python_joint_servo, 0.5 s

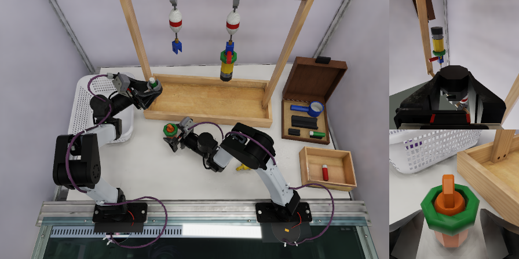R joints 53 129 49 82 -1 1, 317 124 63, 58 81 4, 81 -58 -1, 74. L joints 2 92 42 73 59 -19, 389 169 261, 51 -84 20, 85 52 1, 46. Camera -180 3 948, 50 2 -87, 0 -100 -2
right.servo_j([0.919, 2.249, 0.861, 1.423, -0.023, 0.016])
right.gripper.move(0.074)
left.servo_j([0.033, 1.597, 0.730, 1.266, 1.027, -0.335])
left.gripper.move(0.046)

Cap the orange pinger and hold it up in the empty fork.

right.servo_j([0.924, 2.294, 0.868, 1.427, -0.018, 0.015])
right.gripper.move(0.075)
left.gripper.move(0.032)
